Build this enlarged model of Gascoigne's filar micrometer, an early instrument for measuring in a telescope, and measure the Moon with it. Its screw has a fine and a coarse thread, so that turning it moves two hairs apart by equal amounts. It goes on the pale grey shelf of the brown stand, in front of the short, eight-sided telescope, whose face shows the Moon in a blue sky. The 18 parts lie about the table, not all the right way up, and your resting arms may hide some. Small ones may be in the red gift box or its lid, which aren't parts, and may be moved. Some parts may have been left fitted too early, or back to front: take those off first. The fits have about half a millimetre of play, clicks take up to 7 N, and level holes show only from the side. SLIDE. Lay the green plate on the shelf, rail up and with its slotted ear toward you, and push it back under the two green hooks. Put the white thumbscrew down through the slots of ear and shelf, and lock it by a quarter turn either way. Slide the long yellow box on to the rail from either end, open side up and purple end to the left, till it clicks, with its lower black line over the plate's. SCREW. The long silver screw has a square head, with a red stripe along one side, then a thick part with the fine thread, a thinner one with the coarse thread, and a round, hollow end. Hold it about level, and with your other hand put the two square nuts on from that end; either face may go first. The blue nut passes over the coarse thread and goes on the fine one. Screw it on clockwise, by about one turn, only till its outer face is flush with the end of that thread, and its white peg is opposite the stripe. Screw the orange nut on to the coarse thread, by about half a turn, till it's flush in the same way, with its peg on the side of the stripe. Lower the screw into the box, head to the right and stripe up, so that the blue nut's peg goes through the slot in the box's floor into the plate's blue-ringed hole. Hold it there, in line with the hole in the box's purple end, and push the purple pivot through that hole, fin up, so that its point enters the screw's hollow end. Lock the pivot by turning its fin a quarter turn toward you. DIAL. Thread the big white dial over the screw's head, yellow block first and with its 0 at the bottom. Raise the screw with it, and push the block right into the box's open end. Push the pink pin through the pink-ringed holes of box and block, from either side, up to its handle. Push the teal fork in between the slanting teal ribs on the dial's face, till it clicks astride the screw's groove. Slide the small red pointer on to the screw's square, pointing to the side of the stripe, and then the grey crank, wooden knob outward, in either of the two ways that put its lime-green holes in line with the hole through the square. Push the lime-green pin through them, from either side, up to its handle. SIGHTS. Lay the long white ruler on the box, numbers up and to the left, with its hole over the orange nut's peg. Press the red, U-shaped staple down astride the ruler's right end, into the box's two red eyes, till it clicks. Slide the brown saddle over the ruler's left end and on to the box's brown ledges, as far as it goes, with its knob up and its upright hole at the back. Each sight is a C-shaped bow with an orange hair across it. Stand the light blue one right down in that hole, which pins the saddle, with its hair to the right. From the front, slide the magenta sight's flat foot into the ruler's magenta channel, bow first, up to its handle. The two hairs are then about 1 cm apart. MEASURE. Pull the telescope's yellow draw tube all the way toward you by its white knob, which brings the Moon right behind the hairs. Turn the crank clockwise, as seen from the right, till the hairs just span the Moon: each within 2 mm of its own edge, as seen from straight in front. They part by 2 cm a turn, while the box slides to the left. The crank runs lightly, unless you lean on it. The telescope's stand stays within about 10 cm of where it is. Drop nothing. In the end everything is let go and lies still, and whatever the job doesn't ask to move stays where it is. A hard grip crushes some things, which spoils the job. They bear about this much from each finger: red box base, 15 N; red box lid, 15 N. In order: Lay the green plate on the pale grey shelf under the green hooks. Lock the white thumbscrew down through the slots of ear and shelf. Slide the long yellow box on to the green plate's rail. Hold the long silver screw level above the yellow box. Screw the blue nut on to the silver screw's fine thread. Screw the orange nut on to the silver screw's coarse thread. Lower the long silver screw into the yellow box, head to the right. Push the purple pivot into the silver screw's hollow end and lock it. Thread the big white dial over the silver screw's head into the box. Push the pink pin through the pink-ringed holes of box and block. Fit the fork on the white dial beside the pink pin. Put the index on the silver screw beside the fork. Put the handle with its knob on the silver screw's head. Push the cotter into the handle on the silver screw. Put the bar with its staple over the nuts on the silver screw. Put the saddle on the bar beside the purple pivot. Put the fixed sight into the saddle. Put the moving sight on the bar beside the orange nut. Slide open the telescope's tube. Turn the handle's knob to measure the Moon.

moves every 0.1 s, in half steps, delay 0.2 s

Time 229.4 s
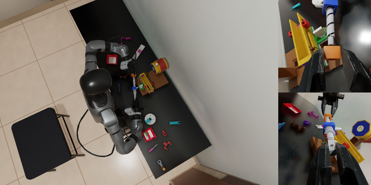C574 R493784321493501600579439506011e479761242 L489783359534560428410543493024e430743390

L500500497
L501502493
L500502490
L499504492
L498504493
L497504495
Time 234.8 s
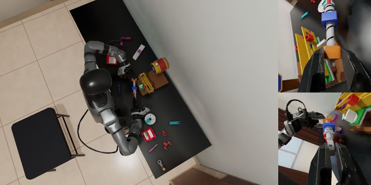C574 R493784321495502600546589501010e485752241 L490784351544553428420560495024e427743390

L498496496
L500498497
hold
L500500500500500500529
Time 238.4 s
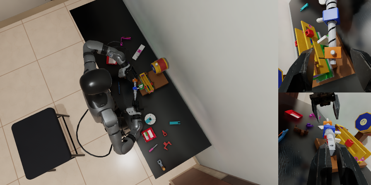C574 R493784321494502600589455507010e475763242 L491785351550558435421560493052e426741390

L506510499488506511491
L504508501487506510500
L504508501487506510500
L506508499487506510500
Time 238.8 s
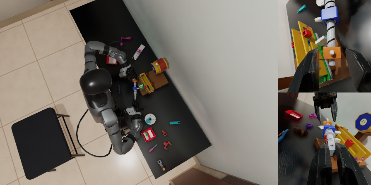C574 R493784321494502600589455506010e475763242 L491786351545558431418556494038e428743390

L504504501490504510500
L504500501493502505500
L502496501
L501496498
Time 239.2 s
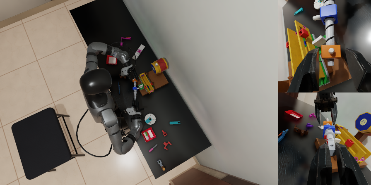C574 R493784321494502600589455506010e475763242 L492788351539556427414551493038e431746390

L501496498
L501496498
hold
hold
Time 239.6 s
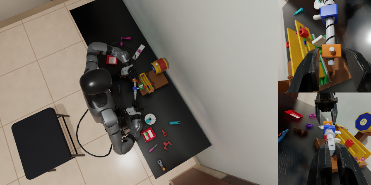C574 R493784321494502600589455506010e475763242 L492788351539556426414551493038e432746390

hold
hold
L501500498500500500463
L500500500500500500463
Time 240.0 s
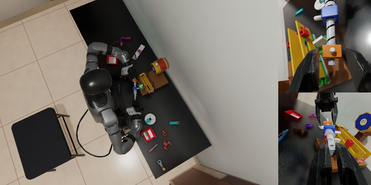C574 R493784321494502600589455506010e475763242 L492788351539555426414551493038e432747390

L500500500500500500475
L500500500500500500475
L500500500500500500475
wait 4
R500500500499500530491 L497500500502496501490
R500500500497500557491 L494500498503492500490
R500500500496500559491 L493500496503492500490
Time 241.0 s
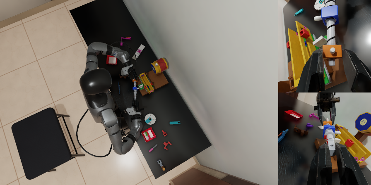C574 R493784321494502600590457506010e475763242 L492788351539555426414551493026e431746390

R497502500495500566491 L491502495504494501490
R497504500495500573491 L490504497504494501490
R497504500495498563491 L490504497504494501490
R497504500494498567491 L490504497504494501490
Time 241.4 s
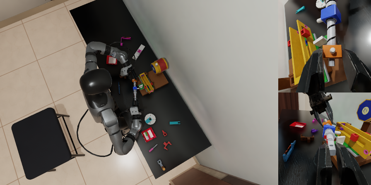C574 R493784321495501600599491505010e477761241 L491787350542556429415551489026e429745390

R498504499493498575491 L488502496503496503490
R498504499493498562491e499490494 L489502494
R498504499494498565491e499490494 L491502495502498501490
R498502499493498572491 L491500495503496500490
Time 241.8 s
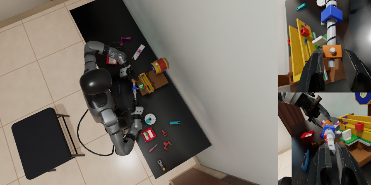C574 R493784321495501600595532505010e478758240 L490787350545558432415551487026e427743390

R498502499493498559491 L491500495
R498502499495498563491 L491500495504498501490
R497504497493498572491 L491498495506498502490
R497502497495498560491 L491498495
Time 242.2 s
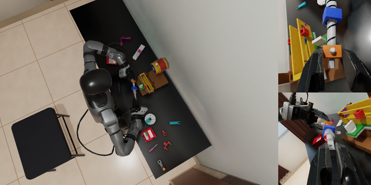C574 R493784321495501600576565503010e479757240 L489786350547558434415551485026e426741390

R497502497496498533491 L494500495
R498502499500498510491 L497500497
hold
hold
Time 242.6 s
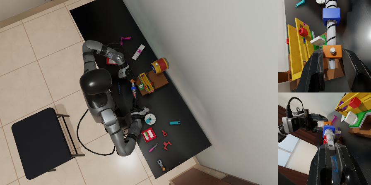C574 R493784321495502600553585501010e480755240 L489786350547560436415550485026e425740390

L497500497
hold
hold
hold
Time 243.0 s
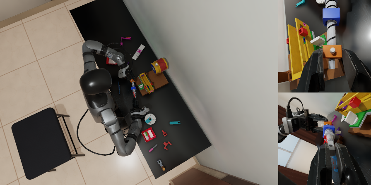C574 R493784321495501600553585501010e481755240 L488786350547560436415550485026e425740390

hold
hold
R498500499498500499536
R498500499498500499536
R498500499498500499527
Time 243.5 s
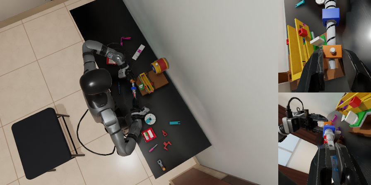C574 R493784321494501600553585502014e481755240 L488786349547560435415550486026e425740390

R500502500499500502508
hold
R500504500
hold
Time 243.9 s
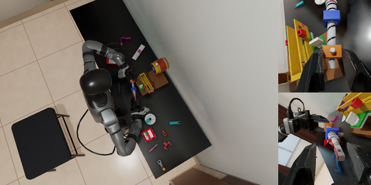C574 R493783321494501600553585502044e481755240 L488786349546560435415550486026e425740390

hold
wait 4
R500500487
R502500476
R502500466
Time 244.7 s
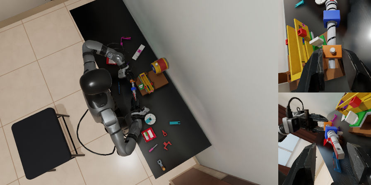C574 R493784321494502600553585502044e481755240 L488786349546561435415550486026e425740390

R505498465
R505498465
R504498473
R515494484500496487500e495496496
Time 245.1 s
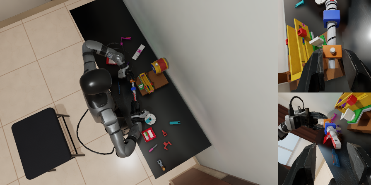C574 R493784315494502600552585502044e480752238 L488786349546561435415550486026e425740390

R525490492499492479500e503500503
R527492496499488476500
R524494499497486475500
R527494502497486472500
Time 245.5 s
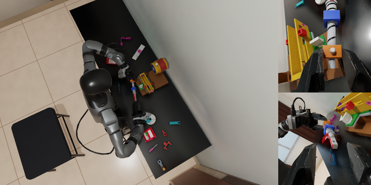C574 R496783313491502600559580504044e480751238 L488786349546561435415550486026e425740390

R526494503497486475500
R527494504496486473500
R527494504497486472500
R527494504499486473500
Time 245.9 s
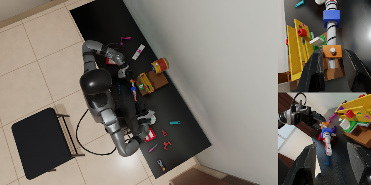C574 R501781314484505599570571508044e483751240 L488786349546560435415550486026e425740390

R524494502498488477500 L507490501496496505490
R523496501497490482500 L513480503495494509490
R520496501497490482500 L516472503493492512490
R520496501498492483500 L516470503491492514490
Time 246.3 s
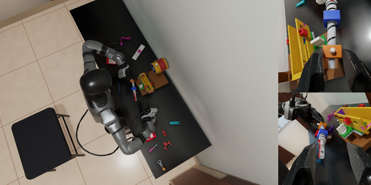C574 R505780315477509597578561513044e487751242 L489785350547561435414549484026e425740390

R517496501498492483500 L514472501491494514490
R519496502498492483500 L517472501491494514490
R520494504500490482500 L519474505491492514490
R522494502500490482500 L521472506491490514490
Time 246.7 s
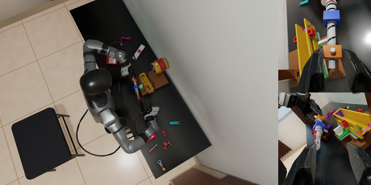C574 R508779315473512595583553517044e489751244 L492780350545561435412542478026e427739390

R523496501498492480500 L519472505491492514490
R520496501498494483500 L516476505493492512490
R522494502500492482500 L521478506493492515490
R525490505499488479500 L524480509492490516490
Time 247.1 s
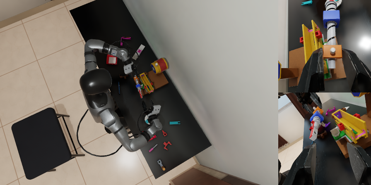C574 R511779316469516594587544521044e492752247 L495776351543561434410533472026e429739390

R529490506497488475500 L528478507490488518490
R524494502498490480500 L521484509491490514490
R526494500499490479500 L524488509490490515490
R530492504500488474500 L526492509489488517490
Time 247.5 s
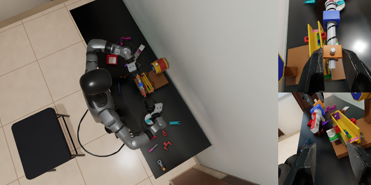C574 R514777317465521591590534527044e495752250 L499773351541562433409523466026e434739390

R533490504500488472500 L531494510489486520490
R530490504499488473500 L528500510489486520490
R529492503497490475500 L525504510490488518490
R526492503498490477500 L522504511492490516490
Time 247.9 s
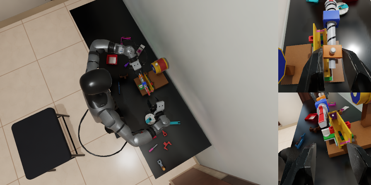C574 R519776318461526588591522534044e498752254 L503772352539562431410511458026e438739390

R524492502498492480500 L521502509491492514490
R520492501499494486500 L515500507495494509490
R516492500500496487500 L509504505496496505490
R512492502500496490500 L506506502
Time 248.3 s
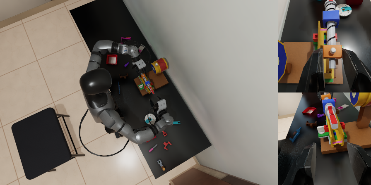C574 R522776319459532585591512539044e501751257 L507774353537562431412499453026e443740389

R510492503502496491500 L506506499
R512492504502496491500 L504508501
R512492502502496491500 L504508501500500500490
R512492502502496491500 L504508501
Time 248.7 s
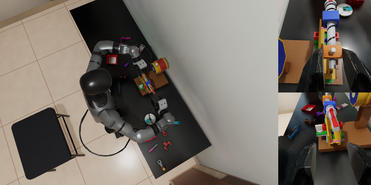C574 R524776319459534584591508541044e502751259 L508776354537561430413497451026e444741389

R509492502501496493500 L503508503
R510492503501498493500 L503508503
R509490502501498493500 L503508503502500501490
R509490502502498491500 L504506501
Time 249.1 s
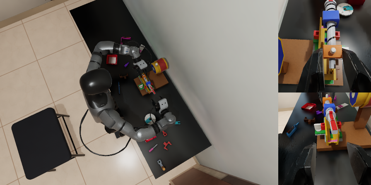C574 R525775319458536583590506543044e502751260 L508777354537561430413495451026e445742389

R507490504502496491500e509484508 L505508504
R509492505502496491500e510484510 L503508503
R510490503502498494500 L503508503
R513490500502500494500 L504508501
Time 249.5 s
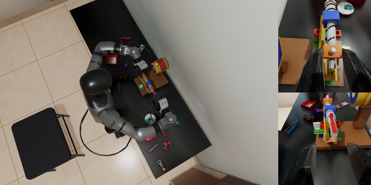C574 R526775319457538582589502546044e503750262 L508779354536562430414494450026e445743388

R510488503502498494500 L504508501501500498490
R507488504502498494500 L503504503
R505492504
R504492501
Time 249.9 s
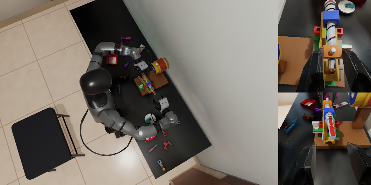C574 R527775319458539582589501546044e504749263 L509781354536562430414494450026e445744388

R504492501
R504492501
R504494501
R503496500
R503496500
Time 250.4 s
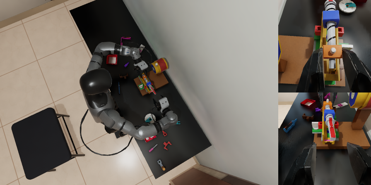C574 R527774320458539582589499546044e504749263 L509781354537562431414494450026e445744388

hold
hold
hold
hold
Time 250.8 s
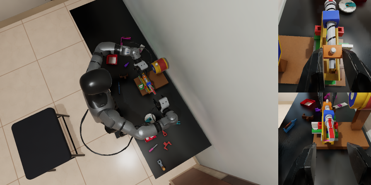C574 R527774320458539582589499546044e504749263 L509781354537562430414495450026e445744388

hold
hold
R498504509500500503479
R496510515500498503479
R494514521499496504488
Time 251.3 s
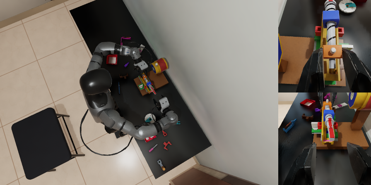C574 R527774320458539582589499546040e505749263 L509781354537562430414495450026e446744388

R491516521499496504500
R492514519499496504500
R492514516
R492512516
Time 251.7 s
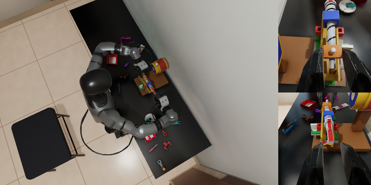C574 R527775322456538581588500547025e505750265 L509781354537562430414495450026e446744388

R491512514499498502500
R490510515
R490510515499496504500
R491510514
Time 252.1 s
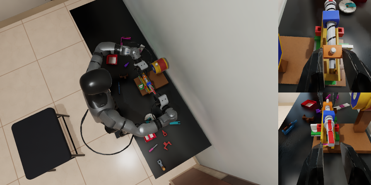C574 R525777325454538581587501549025e505751267 L509781354537562430414495450026e446744388

R491510514
R494508508e503492503
R492508509e503492503
R491504511
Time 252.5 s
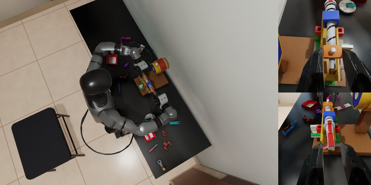C574 R525778326453538580587502549025e506751268 L509781354537562430414495450026e446744388

R491506511
R491504511
R494504511
R492504509
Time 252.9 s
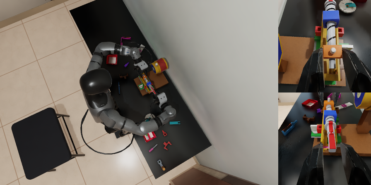C574 R524779327453538580587502550025e506750269 L509781354537562430414495450026e446744388

R491506511
R490506512
R494506508
R492506506
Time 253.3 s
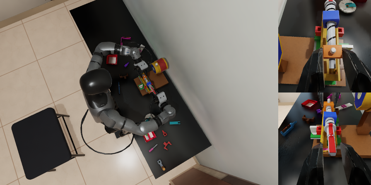C574 R523779329453538580587502550025e506750269 L509781354537562430414495450026e446744388

R493504505
R495504503
R495504503
R495504503
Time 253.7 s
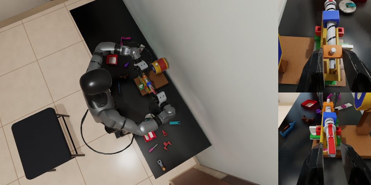C574 R523779329453538580587502550025e506750269 L509781354537562430414495450026e446744388

R496504502
R497502500
hold
hold
hold
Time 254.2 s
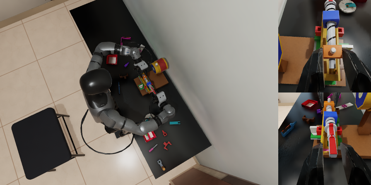C574 R523779329453538580587503550025e506751269 L509781354537562430414495450026e446744388

R500500500500500500475
R500500500500500500475
R500500500500500500489
R500500500500500500491
R500500500500500500491
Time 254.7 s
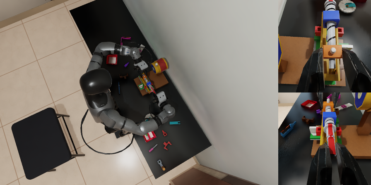C574 R523779330453538580587503549010e506751269 L509781354536562430413495450026e446744388

R500500500500500500491
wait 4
R497502500499502494491 L500504500501502498490
R496502499500504490491 L500508500502504494490
R493502496500504484491 L500510500505506491490
R495502496498504483491 L498514499505506491490
R497502497497500487491 L498510499504504495490
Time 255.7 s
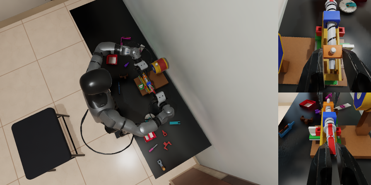C574 R523779330456538581588500548010e505750267 L509781354537561430413497451026e445744388

R498502499498500493491 L498508499
L498506499
L497506497
L497506497
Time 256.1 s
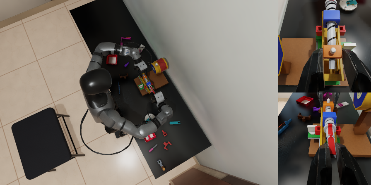C574 R522780330460541582589495546010e505749264 L509782354538562431412501453026e445745388

L497506497
L497504497
hold
hold
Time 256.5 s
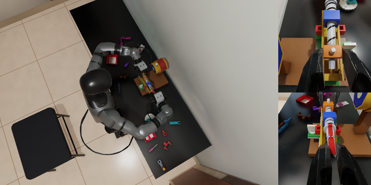C574 R522780329460542582589495546010e505749264 L509782354537562431412501453026e445745388

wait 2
R500502500 L500504500
R501504498 L500506500
R501506498503498500491 L500508500
R503506500 L500508500
R502506501 L499508502
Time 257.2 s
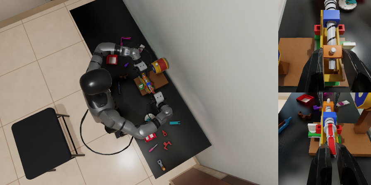C574 R522780329460542581588495547010e505749264 L509783354537562430411501453026e445745388

R500506503 L499508502
R499504502 L499508502
L499508502
L499506502
